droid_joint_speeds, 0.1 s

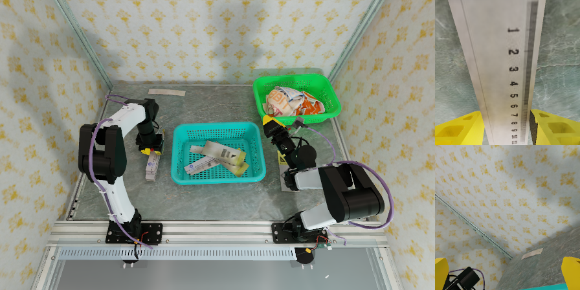R joints 9 88 16 87 -19 57, 353 -191 225, 85 47 26, 48 -44 -76, 93. L joints -3 113 82 -70 0 -3, 315 269 47, -19 2 -98, -6 -100 0, 34. Camera -112 3 855, 50 -1 -87, 0 -100 0

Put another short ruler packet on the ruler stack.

[0.00, 0.01, 0.00, 0.00, 0.00, 0.00, 0.00, 0.02, 0.01, 0.01, 0.04, -0.03, 0.01, 0.69]
